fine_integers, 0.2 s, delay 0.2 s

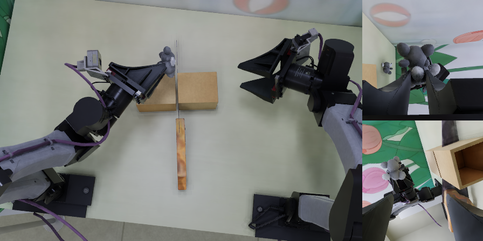R 301 -140 160, 34 88 -33, -29 -24 -93, 73. L 282 56 196, 87 -49 3, -6 -4 100, 20. Camera 11 -20 978, 20 2 -98, 11 -99 0
30098,-13967,15993,-18375,5216,-1305,7337,28228,5567,19599,14135,7675,8759,2003

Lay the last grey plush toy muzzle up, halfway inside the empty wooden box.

31336,-18886,16005,-21524,3472,-4664,7442,27117,8509,17580,16727,3279,9081,420
